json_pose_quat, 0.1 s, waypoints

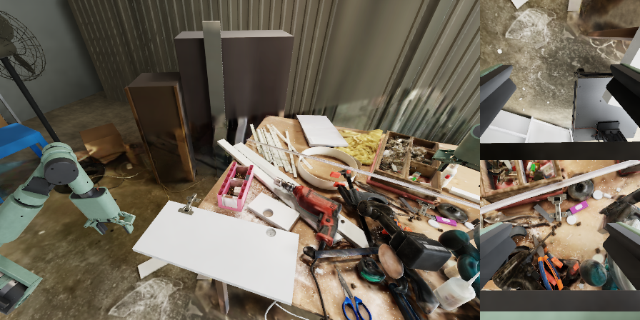R 529 -621 263, 32 -38 -87, -76 -65 0, 75. L 510 413 40, 2 -5 -100, 0 -100 5, 75. Base. Camera 101 -1 661, 79 0 -61, -1 -100 0
{"right": {"position": [0.529, -0.621, 0.263], "rotation": [0.108, 0.878, -0.403, 0.233], "gripper": 0.075}, "left": {"position": [0.510, 0.413, 0.040], "rotation": [0.027, 1.000, -0.001, 0.012], "gripper": 0.075}, "base": [0.000, 0.000, 0.000]}

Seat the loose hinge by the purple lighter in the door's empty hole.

{"right": {"rotation": [0.107, 0.881, -0.397, 0.234]}, "left": {"position": [0.528, 0.330, 0.048], "rotation": [0.082, 0.995, 0.047, 0.008]}}
